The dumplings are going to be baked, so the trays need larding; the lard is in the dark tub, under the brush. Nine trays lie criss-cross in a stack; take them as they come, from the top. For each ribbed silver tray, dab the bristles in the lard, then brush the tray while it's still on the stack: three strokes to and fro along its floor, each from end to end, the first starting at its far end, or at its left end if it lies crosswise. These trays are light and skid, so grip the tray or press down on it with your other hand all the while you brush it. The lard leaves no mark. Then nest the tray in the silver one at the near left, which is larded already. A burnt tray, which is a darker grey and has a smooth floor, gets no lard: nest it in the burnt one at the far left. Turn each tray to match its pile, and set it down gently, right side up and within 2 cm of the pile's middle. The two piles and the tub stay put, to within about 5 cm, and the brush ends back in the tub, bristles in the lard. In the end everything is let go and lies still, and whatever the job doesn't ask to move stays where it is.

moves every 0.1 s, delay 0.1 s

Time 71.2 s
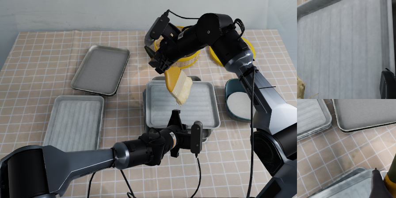C560 R504617351445579526540497591029 L535658315550569552499560420006

R447513482499484501490
R451521492496492500490
R466526498494497499490
R479526500494499499490
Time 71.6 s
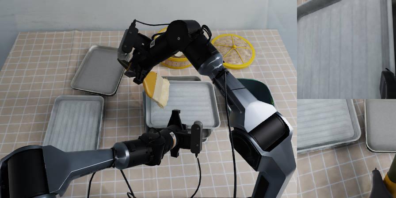C560 R486622345441579516523497597029 L535658315550569552499560420006

R492516502496500499490
R497507503
R499502502
hold
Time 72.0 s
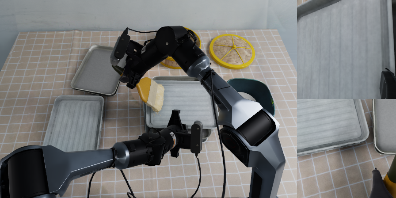C560 R483627345442581512522501598029 L535658315550569552499560420006

hold
hold
hold
hold
hold
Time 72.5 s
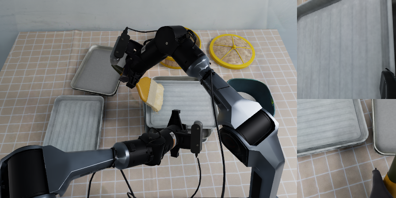C560 R483627345442580513522500598029 L535658315550569552499560420006

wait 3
R500505499
R500512499
R506511500
R512505501501501500490
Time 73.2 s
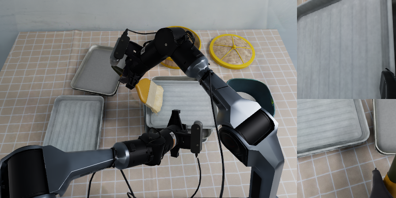C560 R483629345442580512522502597029 L535658315550569552500560420006

R528501503501503500490
R541502505501505499490
R555503507501506499490
R563502507501506499490
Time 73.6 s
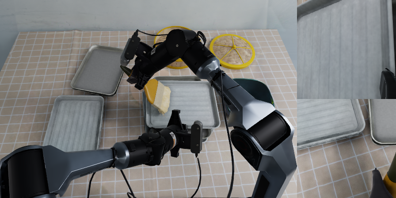C560 R491630346442580514526502596029 L535658315550569552500560420006

R567502507501507499490
R567501507501507500490
R561503505501506500490
R554502503501505500490
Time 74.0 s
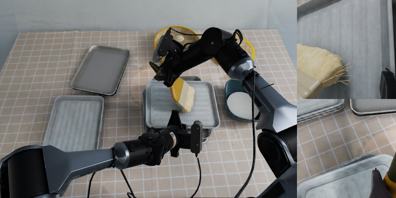C560 R514630349444580519535502594029 L535658315550569552500560420006

R539501501
R527501498500501500490
R508502495
R493504493499498500490
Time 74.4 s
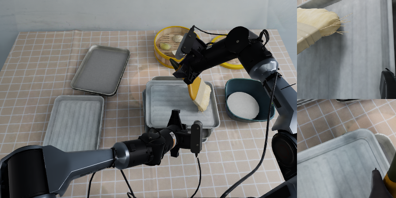C560 R527630351445580524540501592029 L535658315550569552500560420006

R473503491499495500490
R459502491499494500490
R444502492499493500490
R437502494500493499490
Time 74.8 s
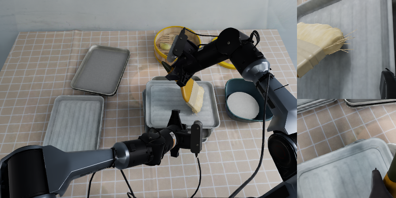C560 R518630349443580520535502594029 L535658315550569552500560420006

R434502494501493499490
R433502493501493499490
R439501494501494499490
R446502495500495499490
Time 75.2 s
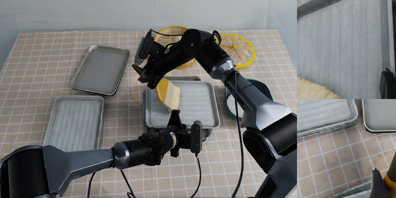C560 R495630347441579515526501597029 L535658315550569552500560420006

R462502495500496499490
R475503495500497498490
R494503497
R507504499500500498490
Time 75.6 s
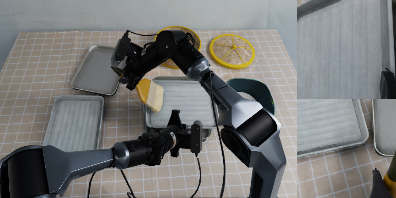C560 R482630345440579513522501598029 L535658315550569552500560420006

R527504502500503498490
R542504503499504498490
R558504506500506499490
R566503508501507499490
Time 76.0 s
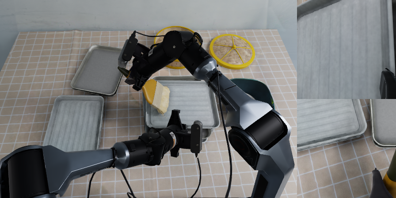C560 R490631346442580514525502597029 L535658315550569552500560420006

R569502507501507499490
R569502507501507500490
R562501505501506500490
R556501503501505500490
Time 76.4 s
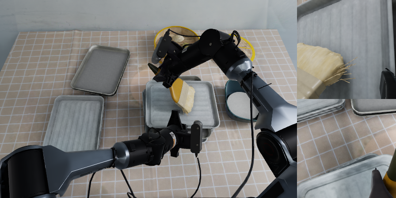C560 R513631349444580519534502594029 L535658315550570552500560420006

R540501501501503500490
R528502498500501500490
R512486495
R501470493
